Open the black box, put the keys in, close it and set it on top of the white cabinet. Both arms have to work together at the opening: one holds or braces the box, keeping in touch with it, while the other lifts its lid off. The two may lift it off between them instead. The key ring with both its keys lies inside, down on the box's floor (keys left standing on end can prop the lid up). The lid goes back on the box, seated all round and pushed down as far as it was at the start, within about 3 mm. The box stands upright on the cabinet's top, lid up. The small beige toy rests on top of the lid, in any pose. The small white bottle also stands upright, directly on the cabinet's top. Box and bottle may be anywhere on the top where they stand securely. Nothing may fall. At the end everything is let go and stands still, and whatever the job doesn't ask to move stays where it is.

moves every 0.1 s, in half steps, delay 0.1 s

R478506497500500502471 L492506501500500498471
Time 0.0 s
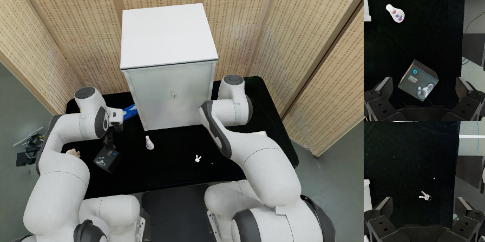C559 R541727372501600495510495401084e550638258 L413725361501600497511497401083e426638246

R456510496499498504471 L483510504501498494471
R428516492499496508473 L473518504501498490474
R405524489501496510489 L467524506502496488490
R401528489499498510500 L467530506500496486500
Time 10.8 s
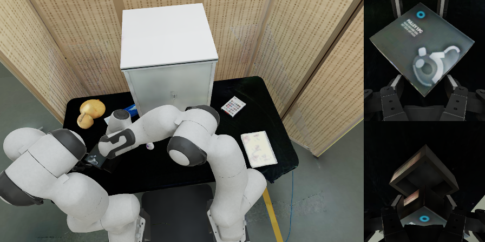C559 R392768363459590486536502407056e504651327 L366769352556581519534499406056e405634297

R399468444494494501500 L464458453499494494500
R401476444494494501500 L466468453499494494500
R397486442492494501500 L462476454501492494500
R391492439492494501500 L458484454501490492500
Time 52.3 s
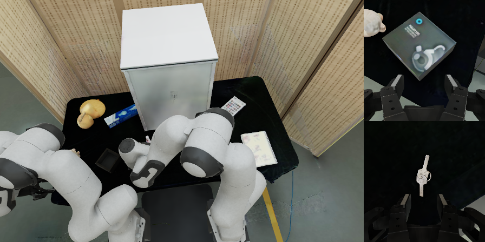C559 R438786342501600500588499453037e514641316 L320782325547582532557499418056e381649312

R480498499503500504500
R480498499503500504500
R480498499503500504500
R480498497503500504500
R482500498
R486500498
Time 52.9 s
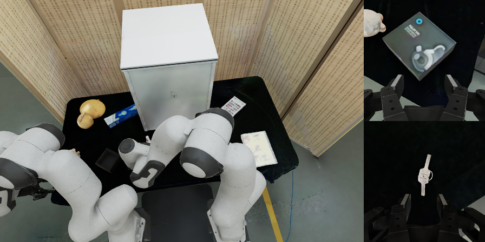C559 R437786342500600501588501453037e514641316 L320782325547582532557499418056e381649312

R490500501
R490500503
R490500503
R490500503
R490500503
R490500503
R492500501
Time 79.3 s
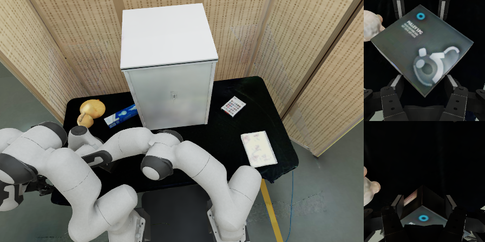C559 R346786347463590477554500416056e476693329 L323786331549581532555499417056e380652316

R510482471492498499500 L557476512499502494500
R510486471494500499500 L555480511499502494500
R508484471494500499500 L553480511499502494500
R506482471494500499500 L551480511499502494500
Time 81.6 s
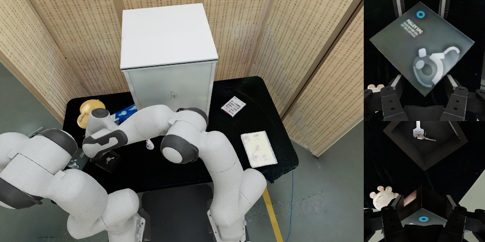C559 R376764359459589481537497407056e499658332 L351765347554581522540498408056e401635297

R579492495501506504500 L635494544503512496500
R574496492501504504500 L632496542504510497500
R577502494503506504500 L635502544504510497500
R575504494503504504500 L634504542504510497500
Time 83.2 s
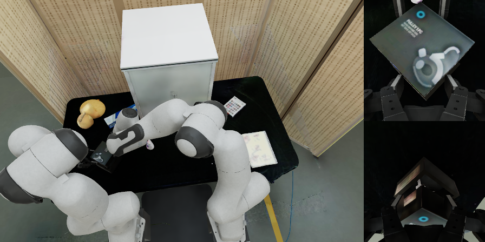C559 R401772367457589486526497403056e511651333 L375773359556581517529499404056e406634299

R481510473503494504500 L546512506
R481506475503494504500 L546508506
R481502475503494504500 L546504506
R481502475503494504500 L546504506
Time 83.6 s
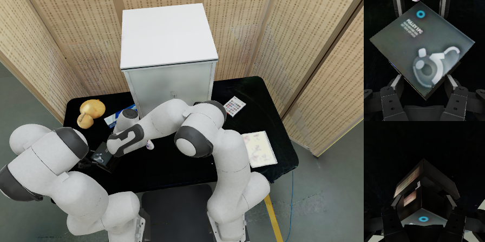C559 R401773367457589486526497403056e510651334 L375774359556581516529499404056e405635300

R481502475503494504500 L546502506
R481502475503494504500 L546502506
R481502475503494504500 L546502506
R475516474507490505500 L544516500500504498500
R471530474509486505500 L545526494500502498500
R471530474509486505500 L545526492
R473532474508486503500 L545528494
R473526476508488503500 L547524498501504496500
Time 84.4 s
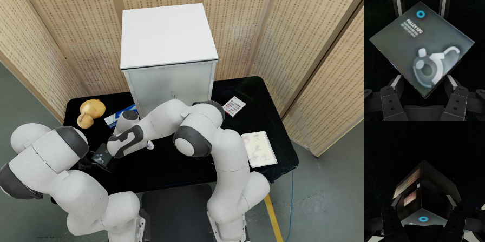C559 R400776366457589487527499404056e509653335 L374777357555582517530499405056e405635302

R475522478508490503500 L544522502501504496500
R472520480507490505500 L544520506501506496500
R472522480507490505500 L541520508501506496500
R474522482507490505500 L541520510501506496500
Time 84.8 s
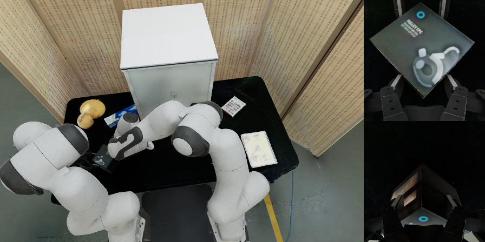C559 R400779366457589487527499404056e508654336 L374780357555581517531499405056e404636305

R474516482505490505500 L541516510501506496500
R474516482505490505500 L539516511501506496500
R474516482505490505500 L539516511501506496500
R474518482505490505500 L539520509501506496500
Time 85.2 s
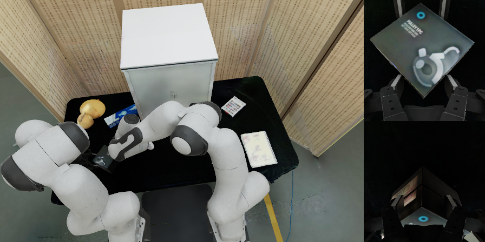C559 R400781366457589487527499404056e507655337 L374782357556581518530500405056e403637307

R474522480506490503500 L539522509501506496500
R474518480506490503500 L539518509501506496500
R474514480506490503500 L539514509501506496500
R474514480506490503500 L539514509499504496500
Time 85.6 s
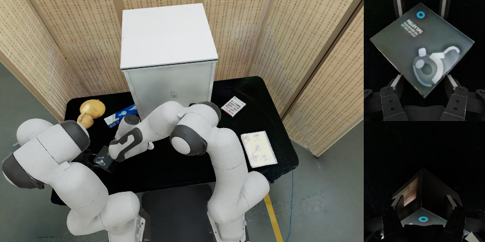C559 R400782366457589487527499404056e507656337 L374783357556581518530500405056e403638308

R474514480506490503500 L539514507499504496500
R474514480506490503500 L539512507499504496500
R474514480506490503500 L539512507499504496500
R474514480506490503500 L539512507499506496500
R474514480506490503500 L539512507499506496500
R484514484504488501500 L534504501498504500500
R494514485502488498500 L531494494496502501500
R514506484502488498500 L515492490
R534500484502490498500 L502488484496502499500
R534516488502490500500 L494506487498504498500
R533532492501492504500 L485524490
R525548495501494508500 L485544494500506498500
R512562498500496512500 L488562500501506496500
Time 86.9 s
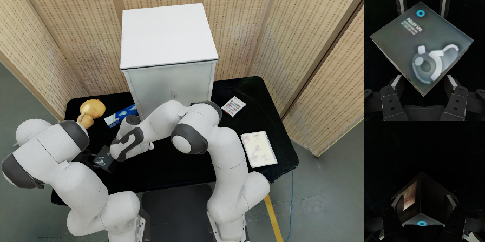C559 R403785367456589487528500404056e508658340 L372785356557580519531500405056e401640311

R497556494498496512500 L501558504500506498500
R485544490499496510500 L511548508498506500500
R481524489501496506500 L517528506
R479506493503496504500 L517512508499504504500
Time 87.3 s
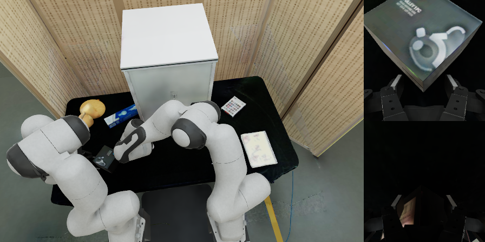C559 R402792366453587486527499404056e507662344 L373792356558579517530498405056e399643317

R483498494504496503500 L517500506501502506500
R487496492 L520494505501500506500
R485498490 L527492506
R483500488 L534490505502502502500
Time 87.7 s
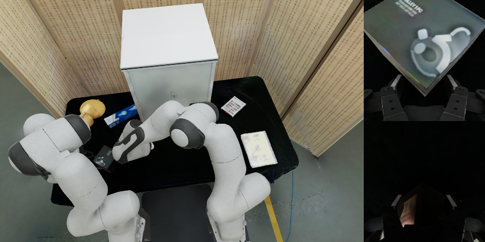C559 R400792366453587486527499404056e506664345 L374792357558580517529498404056e399643318

R476496483 L544488506
R469494478501496504500 L553486509502502498500
R471494478 L555486509
R471494478 L555486507
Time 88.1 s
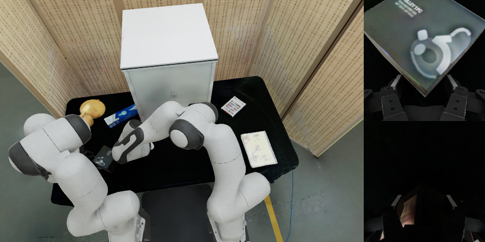C559 R400792366453587487527500404056e506664344 L374792357558580517529499404056e399643318

R482472471498496502500 L554466503501504496500
R490452466 L555446497499504494500
R491434464 L557430498499504494500
R493418463496496501500 L557414498499504494500
R493412463496496501500 L557410496501504494500
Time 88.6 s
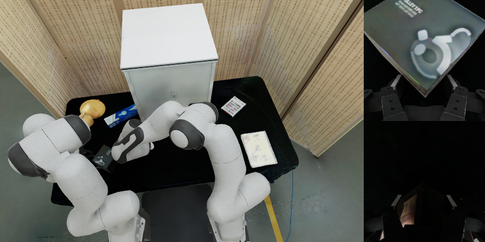C559 R399788367453587486527500404056e507661343 L373788358558580516529498404056e400641314

R497416461498496502500 L561412494501504494500
R499436462 L564432492501504494500
R499454460 L564450492501504494500
R500470458 L564466490499506494500
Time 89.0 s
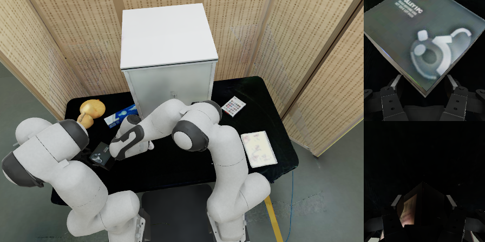C559 R399781367452587487527500404056e509658341 L373782358558580517530499405056e402638309

R498478457496496501500 L562474492499506494500
R495480459496496501500 L560474492499506494500
R495478461496496501500 L559474494499506494500
R493478461 L557474496499506494500
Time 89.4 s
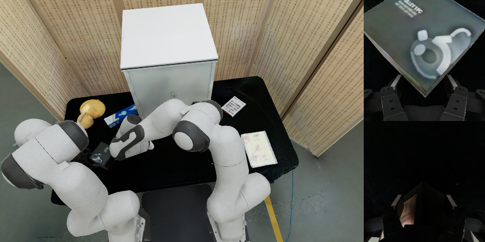C559 R400781366453587486527500404056e509657340 L374781358558580517530499405056e402638307

R493478463 L557474496499506494500
R499458462 L561454494499506496500
R503438460498496502500 L565434495499506496500
R518406456 L582402491501508494500
R533382452499496504500 L600376489501508490500
R531398452 L599392487503508490500
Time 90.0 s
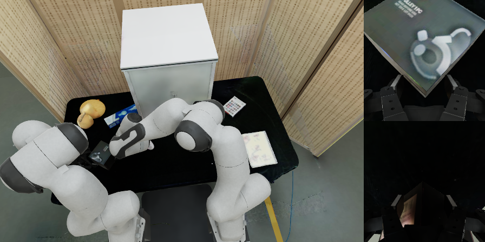C559 R401773366451586486526499403056e514652337 L375773358559580515528497404056e405635300

R543396449 L611392485503508490500
R550400446502494500500 L618394482503508492500
R556396445 L622390476501508492500
R543420449502494500500 L610414480501508494500
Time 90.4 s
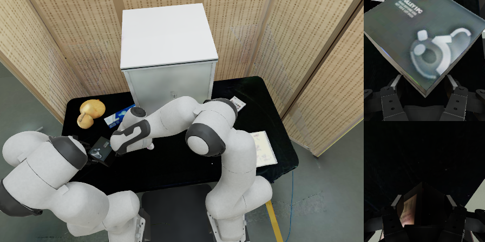C559 R407761365450585486525498403056e521644330 L381762357561578515527497404056e409632287

R547418450504494501500 L610410478503508496500
R550418446504494501500 L612410475501508496500
R558410445502494502500 L619402472501508496500
R562404448504494501500 L623396472501508496500
